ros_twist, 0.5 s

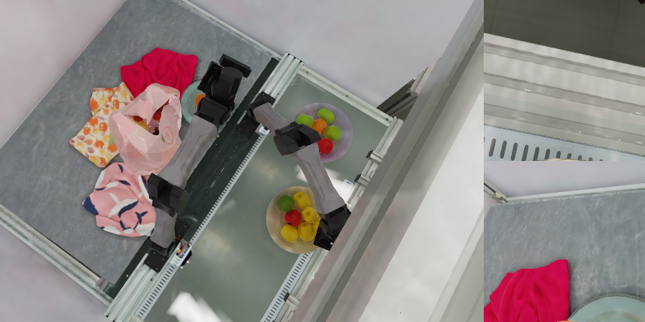R -156 245 201, -61 59 -52, 78 33 -53, 51. L 438 51 65, 39 3 -92, 21 -98 5, 74. Camera 170 -58 1053, -10 16 -98, 84 55 0

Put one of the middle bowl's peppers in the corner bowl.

right_twist: {linear: {x: -0.043, y: 0.041, z: -0.075}, angular: {x: 0.14, y: -0.27, z: 0.30}}
right_gripper: {position: 0.045}
left_twist: {linear: {x: -0.002, y: 0.000, z: 0.009}, angular: {x: 0.00, y: 0.00, z: 0.00}}
left_gripper: {position: 0.052}
